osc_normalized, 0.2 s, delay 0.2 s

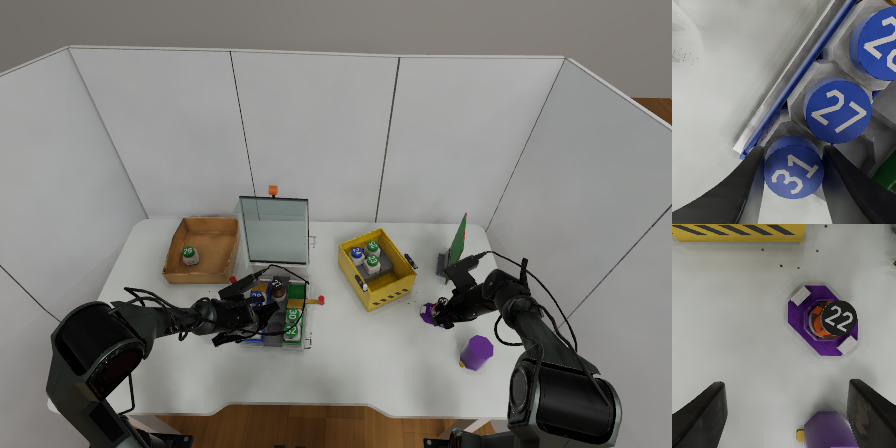R 295 -324 151, 28 15 -95, 47 -88 0, 68. L 283 155 74, 32 6 -95, 52 -84 12, 32. Camera -103 -45 923, 65 -1 -76, 1 -100 2

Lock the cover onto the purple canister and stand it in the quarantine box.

[-0.092, -0.136, -0.050, 0.004, -0.001, 0.000, -0.48, 0.000, 0.000, 0.000, 0.000, 0.000, 0.000, 1.00]
